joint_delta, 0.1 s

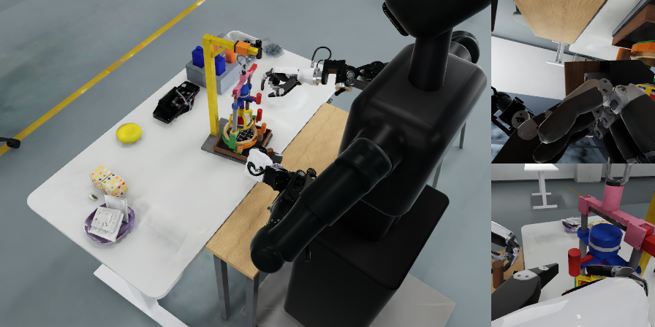R joints 30 -21 39 101 -81 -23 -30, 441 -34 258, 24 94 -23, 97 -24 2, 30, tips -15 118 192, -16 175 200, -26 128 150, -48 134 143, -69 139 137. L joints -21 40 -21 -118 75 35 34, 317 87 164, 19 -95 -24, 95 24 -20, 19, tips 57 137 190, 60 179 201, 60 135 146, 80 139 136, 101 145 128. Camera -145 775 1143, 40 -48 -78, -77 -64 0

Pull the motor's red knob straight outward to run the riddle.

R507514496487496498499505t500501500i500499500 L500500500500500500500481t500499500i500499500
